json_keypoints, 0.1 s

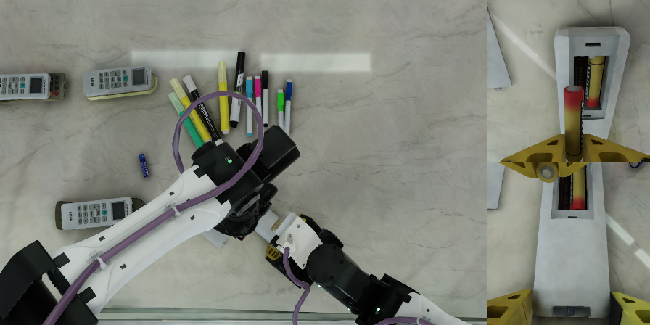R 186 -58 13, 48 57 -67, 77 -64 0, 44. L 221 1 58, -12 -13 -98, 77 -64 -1, 9. Camera 151 -1 847, 20 1 -98, 0 -100 -1
{"right": {"points": [128.6, -126.9, 93.6, 160.9, -37.7, 13.5, 210.2, -78.7, 13.4]}, "left": {"points": [235.3, 16.7, 175.6, 231.9, -8.1, 57.3, 209.4, 10.6, 57.7]}}

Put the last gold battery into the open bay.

{"right": {"points": [128.6, -126.8, 93.7, 164.8, -40.9, 13.5, 206.2, -75.3, 13.4]}, "left": {"points": [237.6, 15.1, 170.0, 232.0, -7.8, 51.8, 214.3, 7.1, 52.0]}}
